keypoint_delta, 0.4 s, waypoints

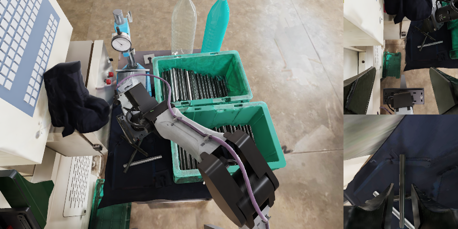R -143 659 233, -62 77 11, 61 39 69, 27. L -246 337 35, -4 59 81, 100 0 4, 87. Camera 706, 0 90 44, 100 0 0

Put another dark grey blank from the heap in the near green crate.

R497520496507507493502504487 L501500500502500501493499499
